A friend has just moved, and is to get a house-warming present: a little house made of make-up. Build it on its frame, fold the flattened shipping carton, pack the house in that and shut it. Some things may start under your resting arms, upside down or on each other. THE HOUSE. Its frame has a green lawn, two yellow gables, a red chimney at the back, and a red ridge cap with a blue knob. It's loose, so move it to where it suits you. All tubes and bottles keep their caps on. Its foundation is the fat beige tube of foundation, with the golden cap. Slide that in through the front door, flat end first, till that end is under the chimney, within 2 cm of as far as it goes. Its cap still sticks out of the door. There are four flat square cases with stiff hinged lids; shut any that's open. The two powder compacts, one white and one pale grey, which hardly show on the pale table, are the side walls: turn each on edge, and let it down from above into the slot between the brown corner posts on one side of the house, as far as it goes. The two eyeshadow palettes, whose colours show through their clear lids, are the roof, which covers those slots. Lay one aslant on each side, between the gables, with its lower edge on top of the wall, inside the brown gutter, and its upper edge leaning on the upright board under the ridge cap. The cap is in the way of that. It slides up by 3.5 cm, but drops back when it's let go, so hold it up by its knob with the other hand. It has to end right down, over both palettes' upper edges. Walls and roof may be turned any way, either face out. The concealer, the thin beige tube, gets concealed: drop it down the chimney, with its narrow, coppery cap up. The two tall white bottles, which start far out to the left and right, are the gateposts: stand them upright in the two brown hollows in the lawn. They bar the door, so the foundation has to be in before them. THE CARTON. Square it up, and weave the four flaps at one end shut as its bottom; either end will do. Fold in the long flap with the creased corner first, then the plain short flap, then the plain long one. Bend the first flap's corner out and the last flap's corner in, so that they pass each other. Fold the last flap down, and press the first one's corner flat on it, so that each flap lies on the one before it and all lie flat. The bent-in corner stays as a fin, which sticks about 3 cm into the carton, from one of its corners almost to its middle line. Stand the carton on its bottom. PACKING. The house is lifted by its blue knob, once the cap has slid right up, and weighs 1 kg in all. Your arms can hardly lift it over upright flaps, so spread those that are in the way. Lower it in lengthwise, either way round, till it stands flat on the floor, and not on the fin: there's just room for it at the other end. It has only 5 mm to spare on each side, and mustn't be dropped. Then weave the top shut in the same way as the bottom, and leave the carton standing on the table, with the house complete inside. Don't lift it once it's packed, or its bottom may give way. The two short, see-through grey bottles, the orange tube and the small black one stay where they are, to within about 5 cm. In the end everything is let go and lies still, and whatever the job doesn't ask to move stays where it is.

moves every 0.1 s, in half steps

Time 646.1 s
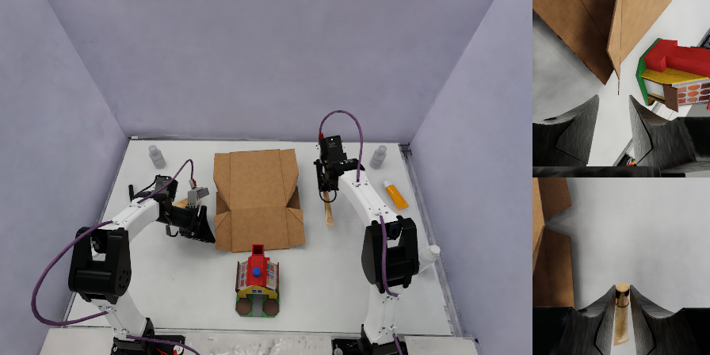C556 R538717392499583556599494511015 L448727350577564504560430462036

R446408495550484493490 L499488507512492492500
R451410495548486494490 L498488505509496496500
R446406491549488496490 L498490501507498496500
R445402489550488497490 L496492497505498497500
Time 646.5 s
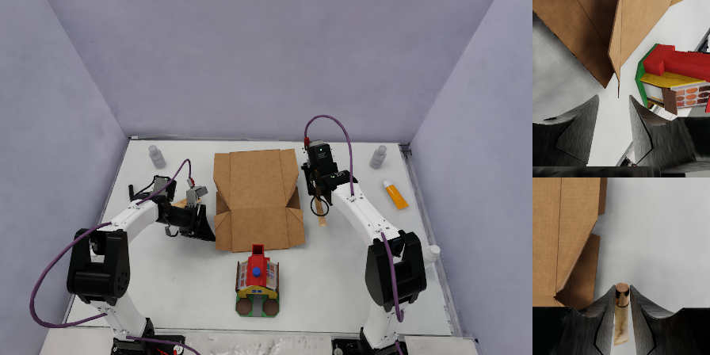C556 R528709388494574567597489520015 L449727351578562506560429462036

R448406486551488499490 L496492497505498497500
R447404479550488502490 L496492497506498499500
R449402478551490504490 L496492497506498499500
R447400475551490504490 L496492497506498499500
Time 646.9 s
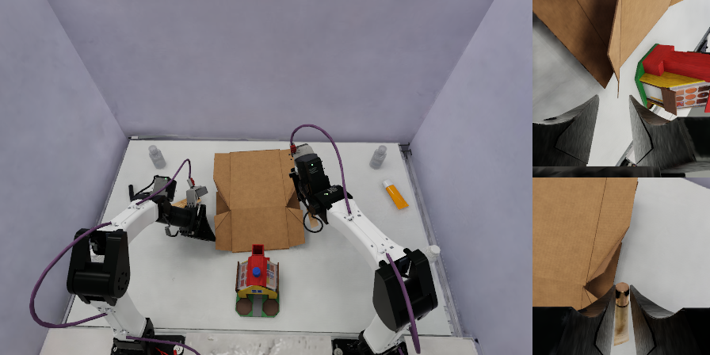C556 R518701382488563577595485527015 L449727351578562507560429462036

R448400472552490506490 L496492497506498499500
R450400467551492508490 L496492497506498499500
R454402465550492511490 L495492498506498499500
R472416480541498511490 L496494500
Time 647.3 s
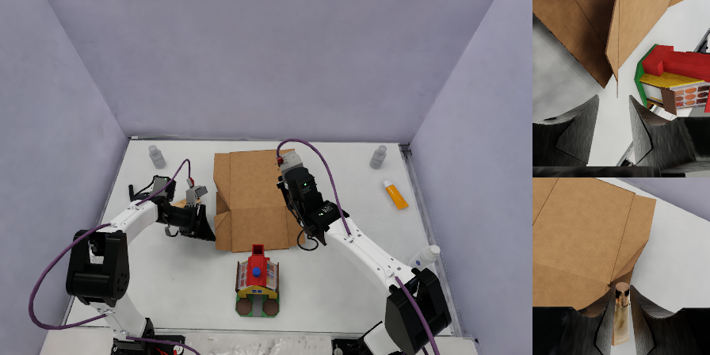C556 R507693375479550584592482533015 L449726351578562507560429462036

R473416478542498513490 L496496497
R473416473540498514490 L496496497
R465416457543496514490 L496496497
R472422467537498515490 L496494497
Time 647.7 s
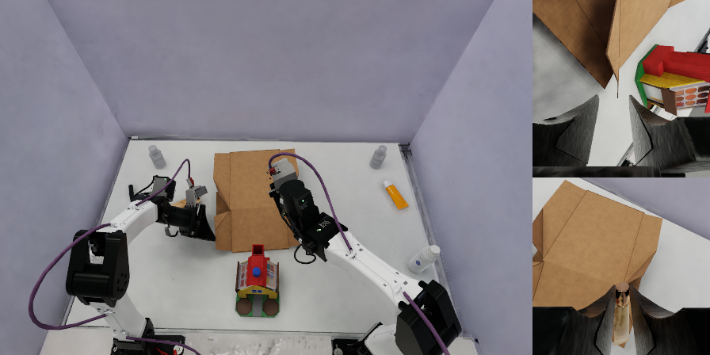C556 R502688370474541588591480536015 L449726351578562508560430462036

R477414467538498519490 L496494497
R480414463539500521490 L496494497
R475414450539498521490 L496494497
R480424459534498519490 L496494497
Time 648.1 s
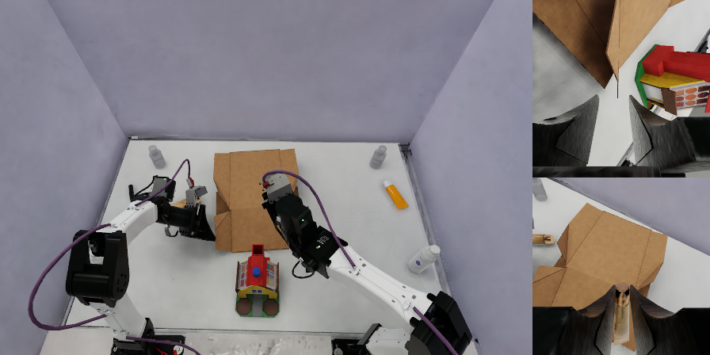C556 R494680361466527590590480540015 L449726351578562508560430462036

R484418459534498523490 L496496497
R489420459535500525490
R482420442536498527490
R486426453530498525490
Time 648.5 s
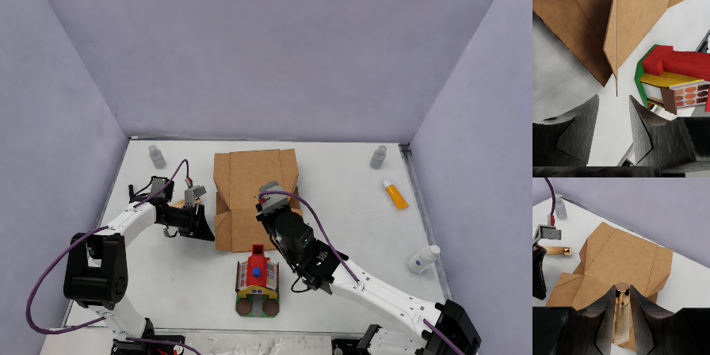C556 R488673353460515590588481543015 L448725351578562509560430461036

R490422453530500530490
R497420453529502532490
R494422438530500534490
R497430448526500530490
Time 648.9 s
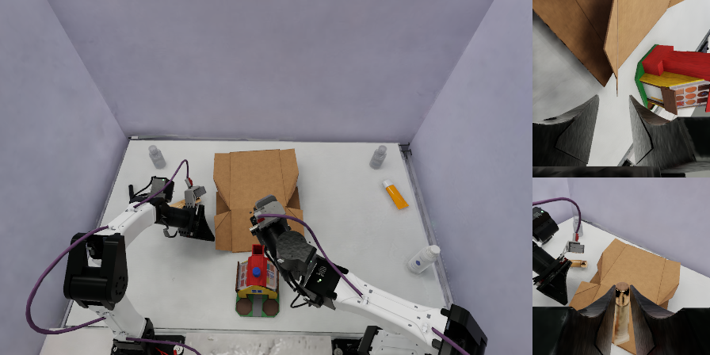C556 R483666345454503589588485546015 L448726351578562509560430461036

R503430452523500533490
R510436457521502534490
R506444450521500534490
R506448450519500533490
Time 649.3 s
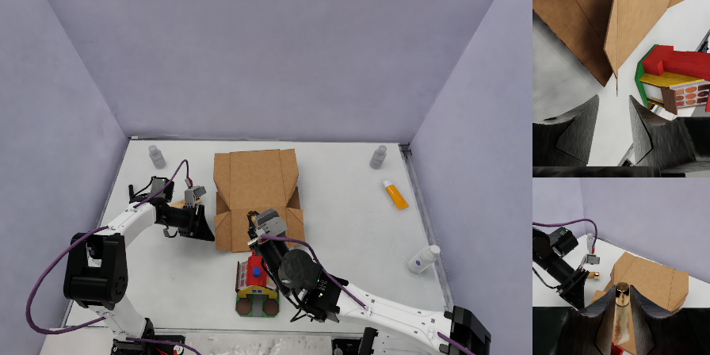C556 R480661337451492587587489548015 L448726350578562509560430461036

R514452469516502528490
R520466481512504525490
R523480488511506522490
R522494491509504518490
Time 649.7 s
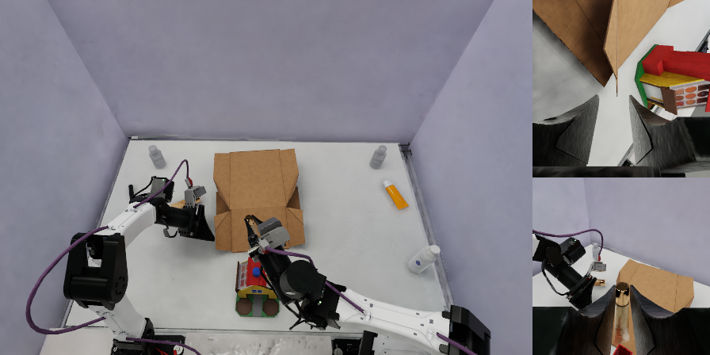C556 R480659334451485586587493548015 L448726350578562509560430461036

R519498493507504514490
R519496497507504514490
R519496497504504513490
R517504498504504512490
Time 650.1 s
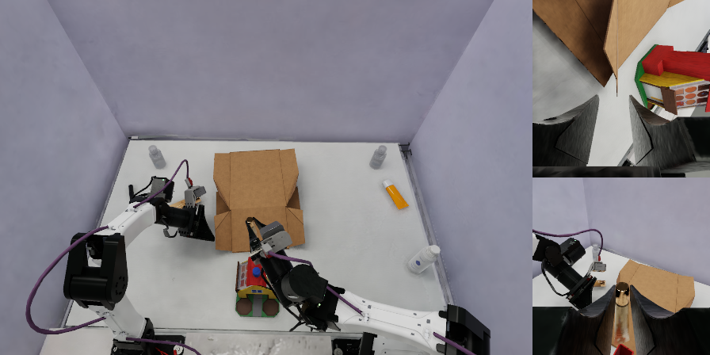C556 R480660333452483586588494547015 L448725350578562509560430461036

R514508497504502509490
R514504497504502509490
R513500498504502509490
R511496499504502509490
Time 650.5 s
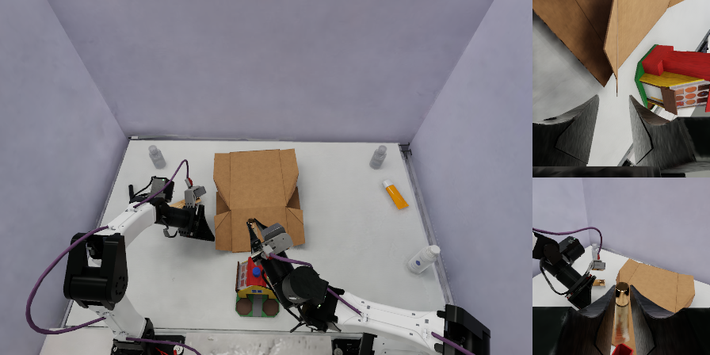C556 R481662333453483586588495547016 L448725350578562509560430461036

R511496499504502509490
R511498499504502507490
R511500499504502507490
R511500499504502507490
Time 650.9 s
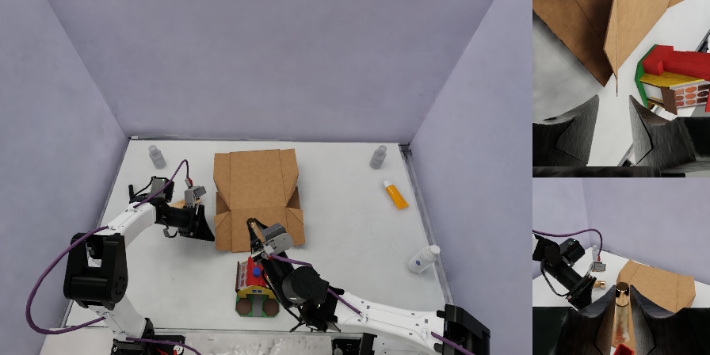C556 R481661333453482586588495547016 L448725350578562509560430461036

R511500499504502507490
R513500498503502505490
R513500498503502505490
R513500498501502506490
R513500498501502506490
R513500498501502506490
R513500498503502505490
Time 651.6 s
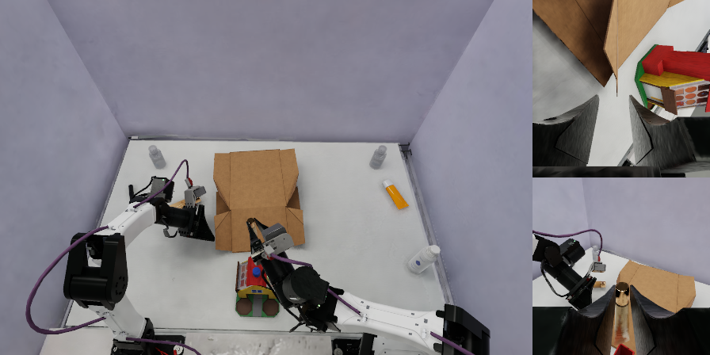C556 R481661333453482586588495547016 L448725350578562509560430461036

R513500498503502505490
R511498499503502505490
R510492497502502508490
R510490497504502507490
R510490497504502507490
R508490498504502507490
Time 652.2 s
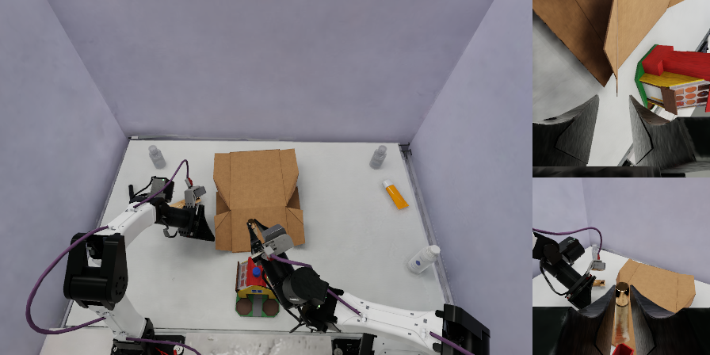C556 R481662333453482586588495547016 L448725350578562509560430461036

R509492500504502507490
R509492500504502507490
R508492498503502505490
R508494498503502505490
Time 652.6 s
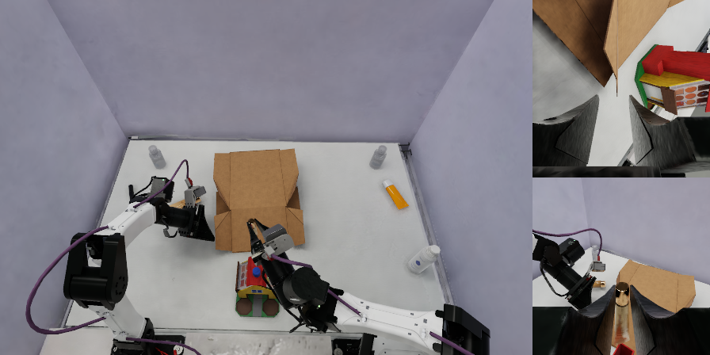C556 R481662333453482586588495547016 L448725350578562509560430461036

R508494498
R508494498
R510500497503500505490
R510508497503500505490
R512514496504500507490
R513516496504502507490
R513512496504502509490
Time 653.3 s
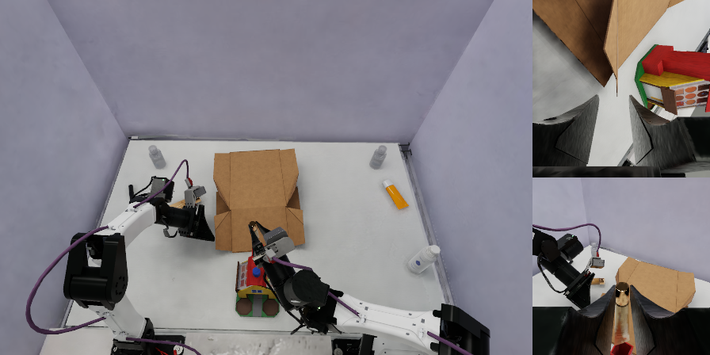C556 R482665333453482587588495547016 L448725350578562509560430461036

R513510496504502509490
R512512496504502509490
R512512496504502507490
R510508497504502507490
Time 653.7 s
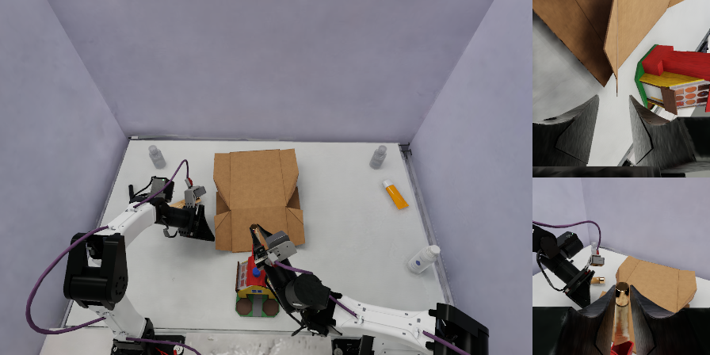C556 R482668332453481586588496547016 L448725350578562509560430461036

R510508497504502507490
R512508496504500509490
R509510496504500507490
R509504496504500507490
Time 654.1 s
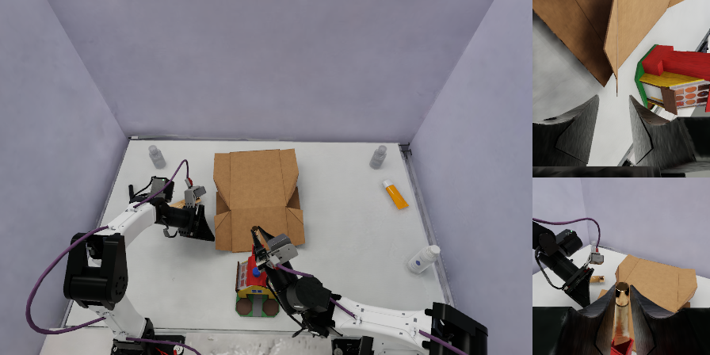C556 R483670332454480586588496547016 L448725350578562509560430461036

R508496498504502507490
R508496498503502505490
R508498498
R506500499
